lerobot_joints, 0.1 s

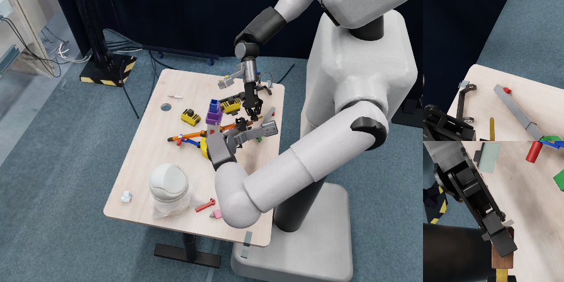R joints 42 68 -87 -97 63 30 48, 213 -146 152, -28 73 -63, 63 -36 -69, 9. L joints -56 30 109 -87 13 -27 -11, 235 -107 156, -23 -83 -51, -46 55 -70, 20. Camera 214 696 1121, 11 -59 -80, -98 -19 0
{"right_j1.pos": 42.3, "right_j2.pos": 68.3, "right_j3.pos": -87.5, "right_j4.pos": -97.1, "right_j5.pos": 63.4, "right_j6.pos": 29.8, "right_j7.pos": 47.8, "right_grip.pos": 12, "left_j1.pos": -56.3, "left_j2.pos": 30.3, "left_j3.pos": 108.8, "left_j4.pos": -87.0, "left_j5.pos": 12.9, "left_j6.pos": -27.3, "left_j7.pos": -11.1, "left_grip.pos": 29}

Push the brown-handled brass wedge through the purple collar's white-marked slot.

{"right_j1.pos": 42.3, "right_j2.pos": 68.3, "right_j3.pos": -87.5, "right_j4.pos": -97.1, "right_j5.pos": 63.4, "right_j6.pos": 29.7, "right_j7.pos": 47.8, "right_grip.pos": 0, "left_j1.pos": -56.3, "left_j2.pos": 30.2, "left_j3.pos": 108.8, "left_j4.pos": -87.0, "left_j5.pos": 12.8, "left_j6.pos": -27.2, "left_j7.pos": -11.0, "left_grip.pos": 3}
